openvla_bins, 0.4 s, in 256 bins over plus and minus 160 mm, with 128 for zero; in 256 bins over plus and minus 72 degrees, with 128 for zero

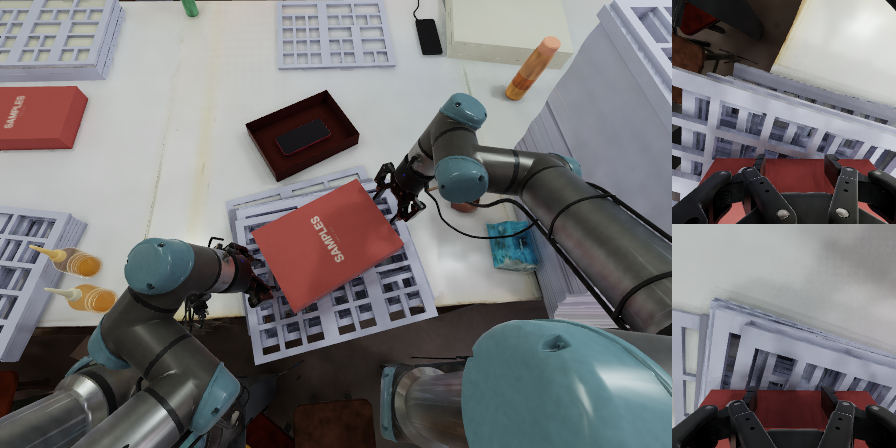R 125 -39 777, -33 52 79, 52 80 -31, 71. L -164 119 697, 25 21 94, -53 -79 32, 68. Camera 804, 4 -38 -93

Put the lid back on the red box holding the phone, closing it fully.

121 132 126 128 128 128 206 134 124 130 128 128 128 199
